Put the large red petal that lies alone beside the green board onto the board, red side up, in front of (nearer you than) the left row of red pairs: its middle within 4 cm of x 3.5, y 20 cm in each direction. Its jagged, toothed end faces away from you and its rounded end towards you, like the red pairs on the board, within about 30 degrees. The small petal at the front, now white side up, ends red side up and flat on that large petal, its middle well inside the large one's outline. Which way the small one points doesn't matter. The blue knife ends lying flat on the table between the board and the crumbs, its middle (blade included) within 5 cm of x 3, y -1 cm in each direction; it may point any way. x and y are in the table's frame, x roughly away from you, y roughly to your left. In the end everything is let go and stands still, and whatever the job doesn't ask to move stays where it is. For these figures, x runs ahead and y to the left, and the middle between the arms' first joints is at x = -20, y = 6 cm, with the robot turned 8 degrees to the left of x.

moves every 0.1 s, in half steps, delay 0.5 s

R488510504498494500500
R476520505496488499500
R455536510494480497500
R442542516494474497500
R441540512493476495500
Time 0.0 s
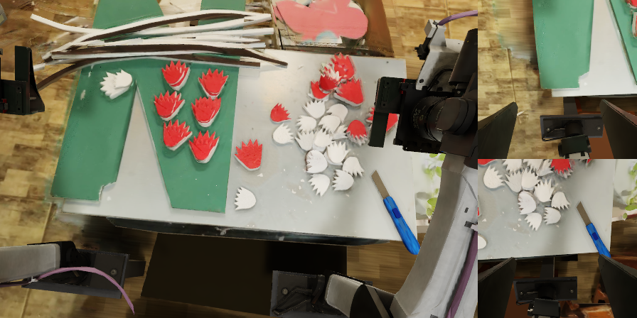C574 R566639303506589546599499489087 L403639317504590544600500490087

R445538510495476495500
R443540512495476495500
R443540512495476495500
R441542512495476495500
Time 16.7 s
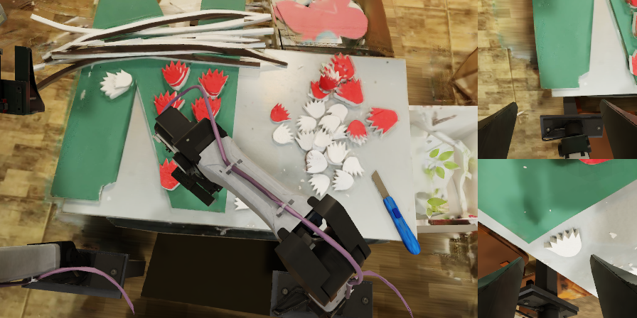C574 R493694292499600505559497581070 L403639317504590544600500490087

R515492492500472512500
R505492493500478512500
R499494496502484512500
R499498494500486512500
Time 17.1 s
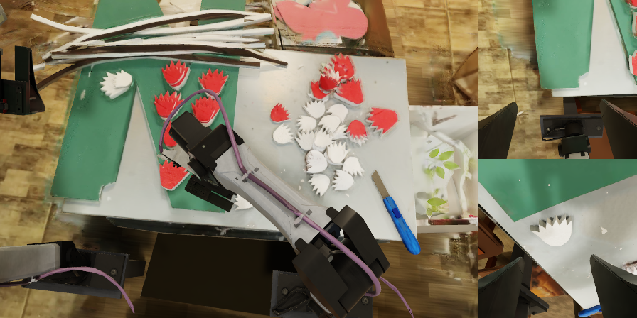C574 R499695290498600503541498591070 L403639317504590544600500490087

R499498494500488512500
R497496494500490512500
R495494495500494512500
R493494495502496512500
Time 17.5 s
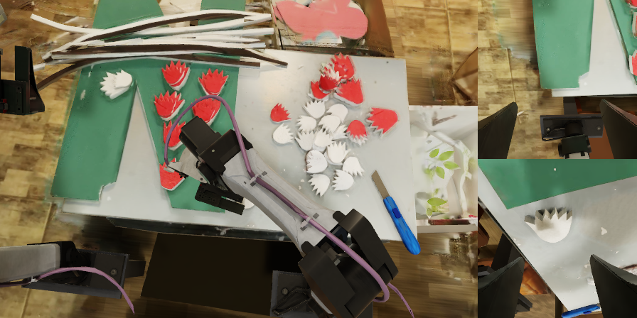C574 R502697289498600502531499595070 L403639317504590544600500490087

R493492495502496512500
R495488495499496510500
R494484497499496510500
R494482497499496510500
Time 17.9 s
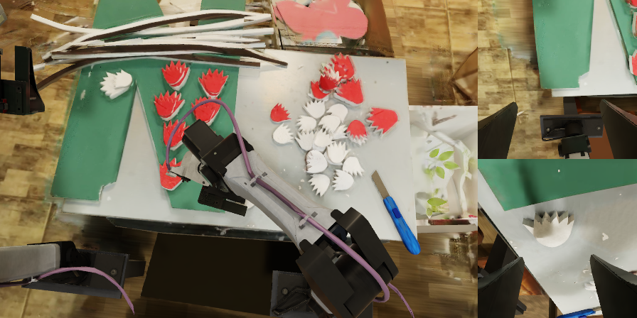C574 R503700289498600501527500596070 L403639317504590544600500490087

R494482497499496510500
R492482497499496510500
R492482497501496510500
R492482497499496510500
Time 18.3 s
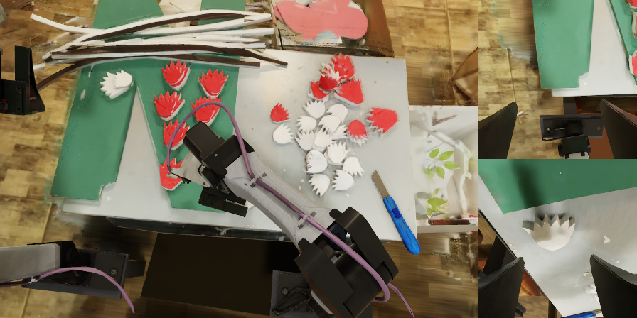C574 R503701289498600501527500596070 L403639317504590544600500490087

R494482497499496510500
R494482497501496510500
R492482497499496510500
R494482497499496510500
R492482497501496510500
R493494495499496510500
R495506491499498510500
R496518488499498510500
R496522486499496510500
R496520488499496508500
R494510489497496508500
R495508491497498508500
R493508493497498508500
R493512491497496506500
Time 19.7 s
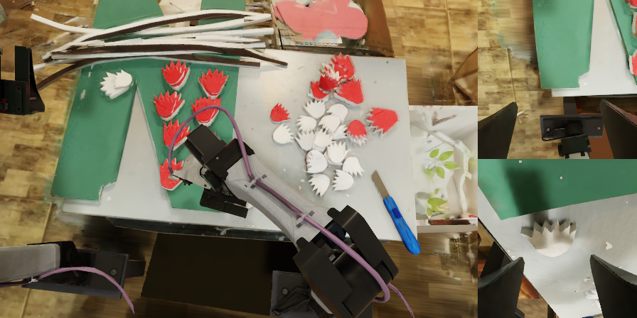C574 R503705288496600502527499596070 L403639317504590544600500490087

R493514491497496506500
R494510489495496507500
R496510488495498505500
R495510491495496505500
